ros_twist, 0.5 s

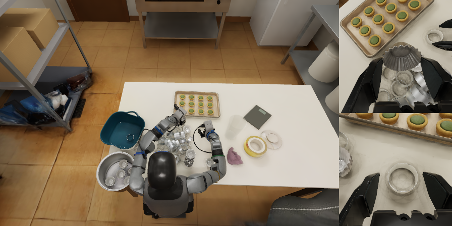R 402 -253 35, 79 21 -58, 25 -97 -1, 62. L 412 -101 158, 58 -50 -65, -74 -66 -15, 51. Camera -193 -20 1123, 56 -1 -83, -3 -100 -1

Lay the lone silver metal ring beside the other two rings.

right_twist: {linear: {x: 0.008, y: 0.000, z: -0.035}, angular: {x: 0.00, y: 0.00, z: 0.00}}
right_gripper: {position: 0.062}
left_twist: {linear: {x: 0.000, y: 0.000, z: 0.000}, angular: {x: 0.00, y: 0.00, z: 0.00}}
left_gripper: {position: 0.047}
